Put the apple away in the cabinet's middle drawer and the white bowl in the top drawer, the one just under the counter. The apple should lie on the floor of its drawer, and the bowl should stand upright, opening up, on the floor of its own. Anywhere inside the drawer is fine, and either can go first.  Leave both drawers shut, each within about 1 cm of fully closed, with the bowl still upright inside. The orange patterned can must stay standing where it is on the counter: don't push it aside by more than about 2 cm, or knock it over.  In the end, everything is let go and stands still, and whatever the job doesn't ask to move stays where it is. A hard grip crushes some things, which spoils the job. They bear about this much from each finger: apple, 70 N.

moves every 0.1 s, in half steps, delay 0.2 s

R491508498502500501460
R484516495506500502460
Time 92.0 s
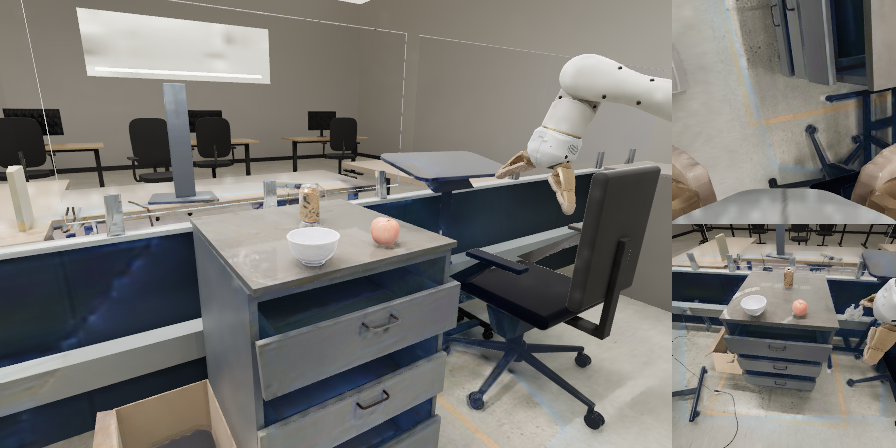C517 R606550461473596511537521410182e675510377

R480520493507500500460
R482518491507500500460
R480518493506498502460
R480518493506498502460
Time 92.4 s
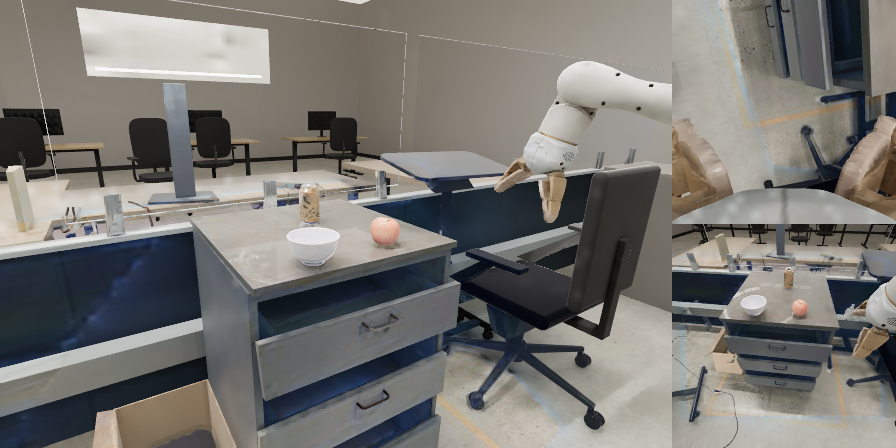C517 R603553460472595515537525410129e676509375

R480518493508500503460
R479518491509500502460
R483516492507500500462
R482518491506500502478
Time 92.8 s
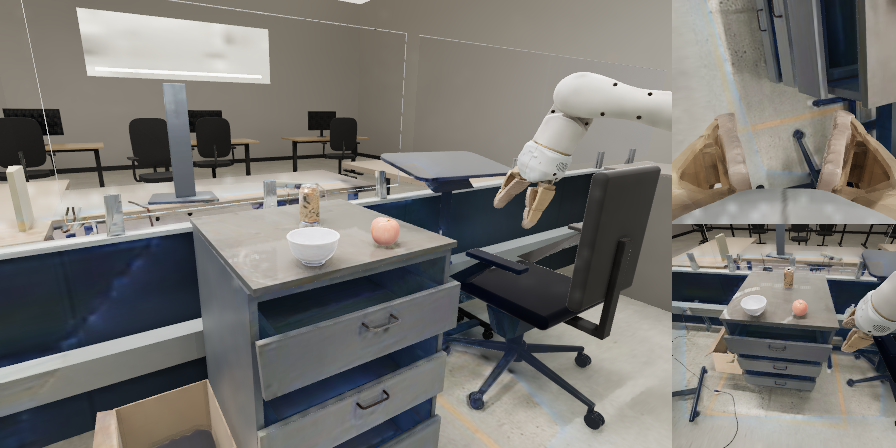C517 R598557459470594519537530412068e676509373

R480518493506500502492
R480518493507498500500
R479520491507498500500
R482518491506500502500
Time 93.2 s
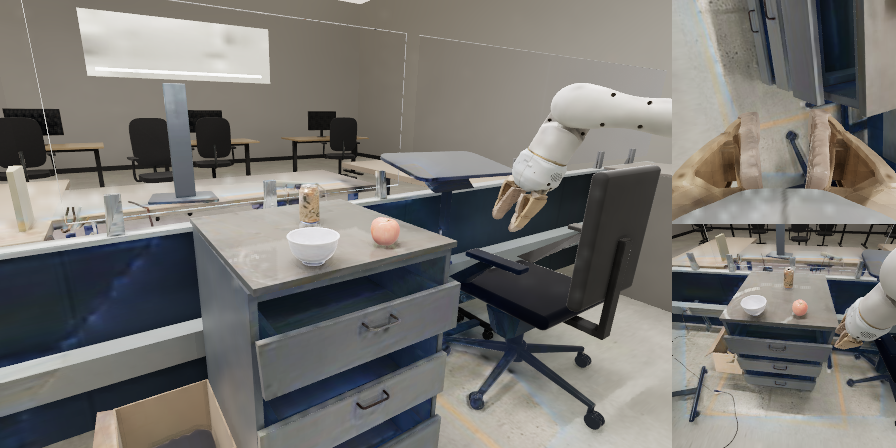C517 R594561458469592523536534413039e677509370

R480518493506500502500
R480518493506500502500
R479518491507498500500
R480518493507498500500
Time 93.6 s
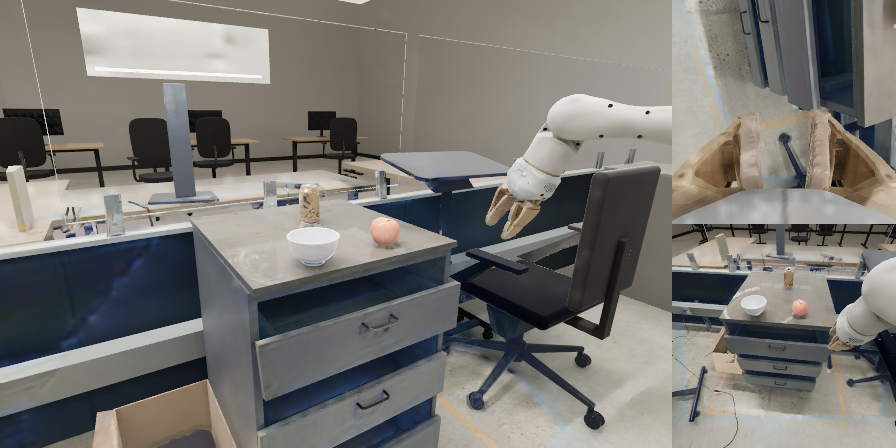C517 R590565457468591527536538415039e677508369

R479518491506498502500
R479518491506500502500
R479518491507500500500
R477518490507498500500
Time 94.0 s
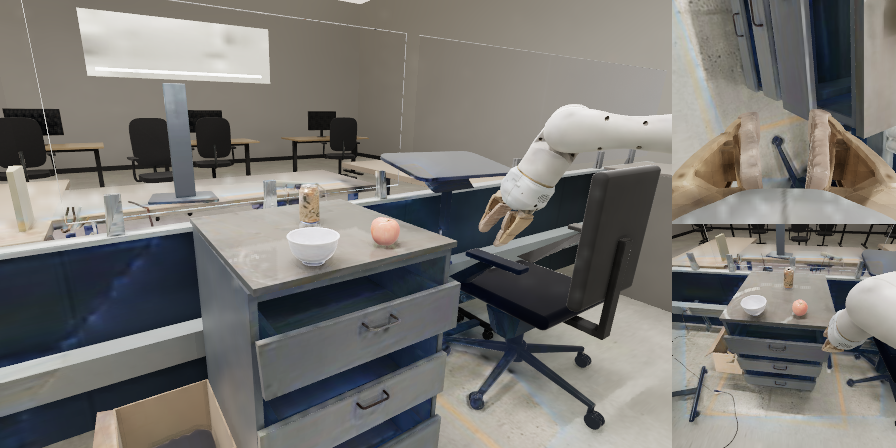C517 R587569456467589531536543417039e677508368

R477520490508498503500
R479518491506498502500
R480518493507498500500
R478518493506500502500
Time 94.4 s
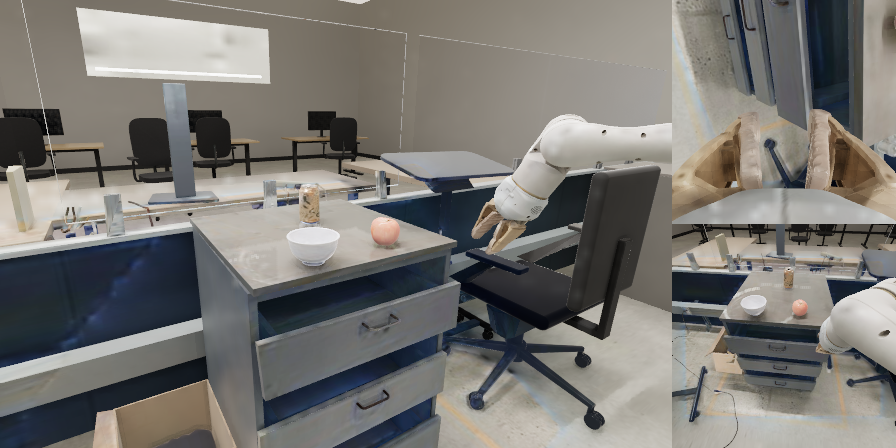C517 R582573455465587536535547419039e676508367

R477520490506500502500
R477520490507498500500
R477518490507498500500
R477518490506498502500
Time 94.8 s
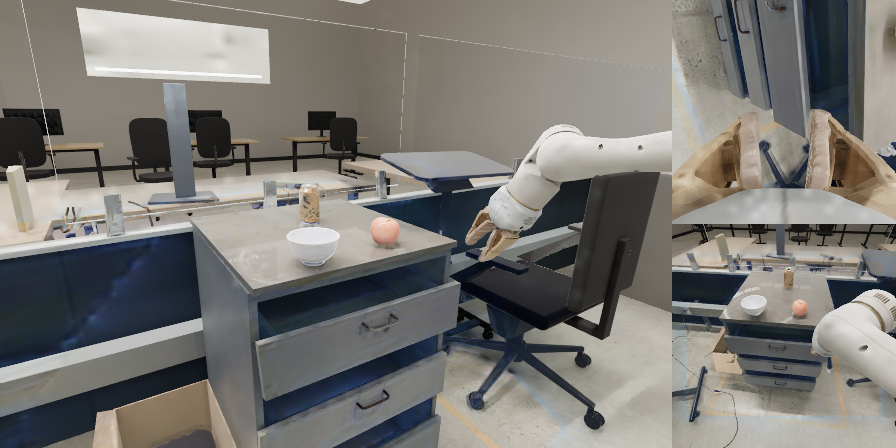C517 R579577454464585540534551421039e676508367

R477518490506498502500
R479520491507498500500
R476520492507498500500
R477518490506498502500
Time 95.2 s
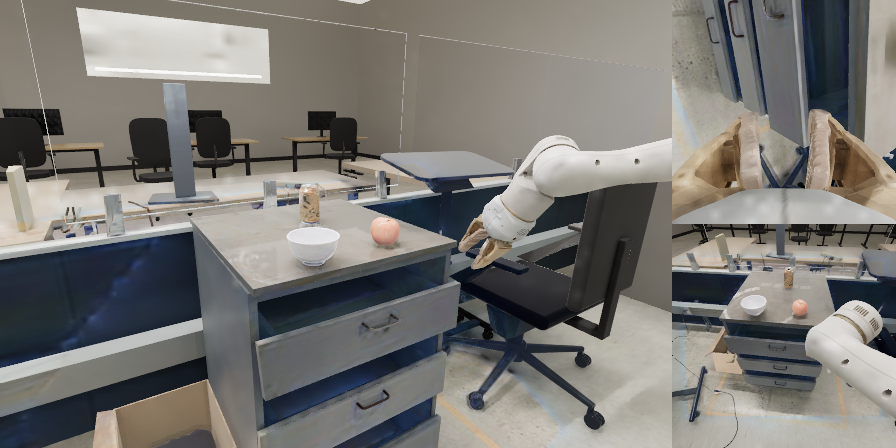C517 R575580453463582544534555424039e675508367

R477518490506498502500
R479520491506498502500
R475522491506498502500
R476524492507498500500
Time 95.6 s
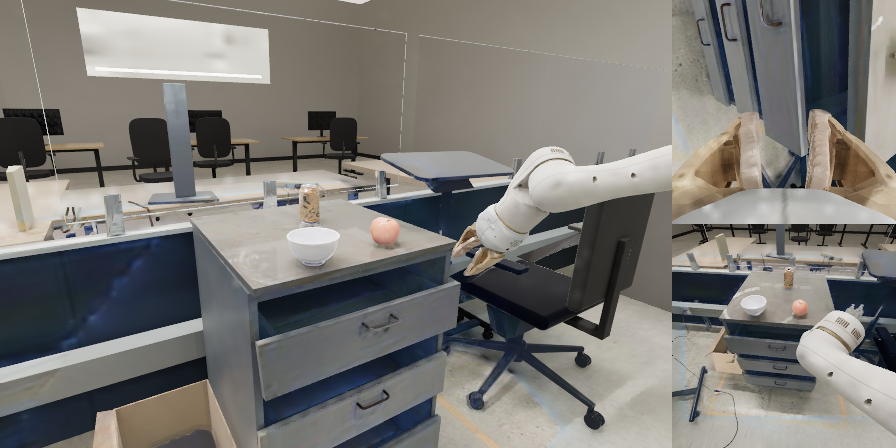C517 R570584452462579547533560427039e674508369

R477522490
R477522490504498501500
R476522492506500502500
R476526489507498500500
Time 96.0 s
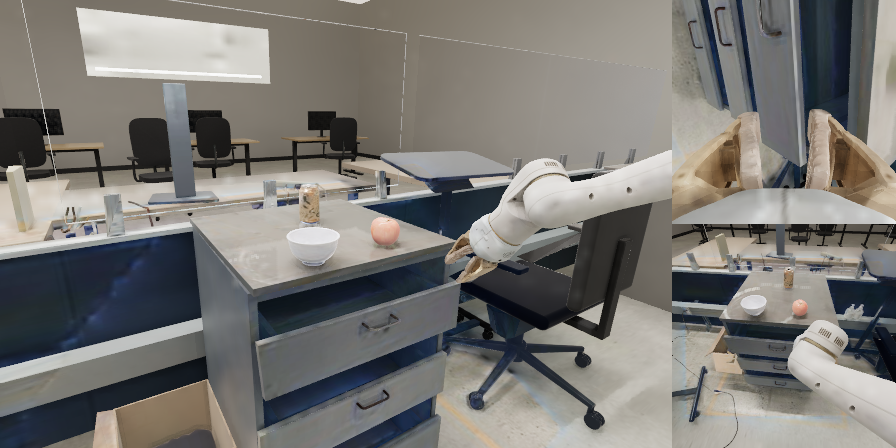C517 R566587451461577551533563430039e672508371

R476524489507498500500
R477524490
R477524490504498501500
R479524491507498500500
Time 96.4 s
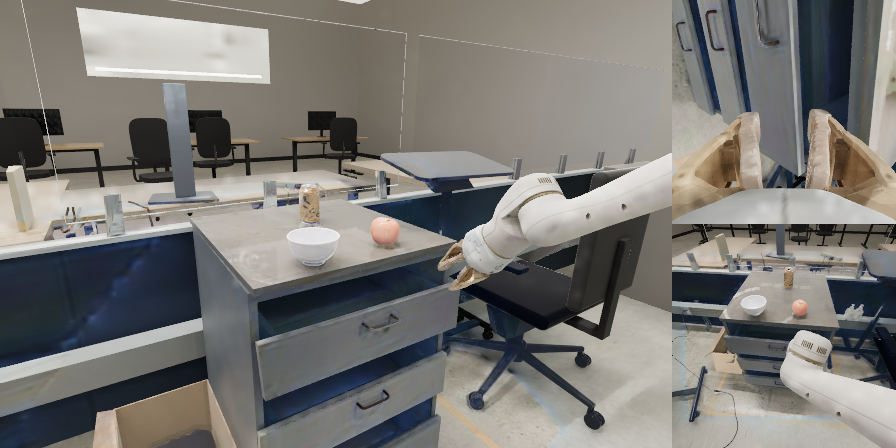C517 R562591450460573555532567433039e670508373

R477526490506498499500
R477524490504498501500
R477524490504498501500
R479524491506498499500
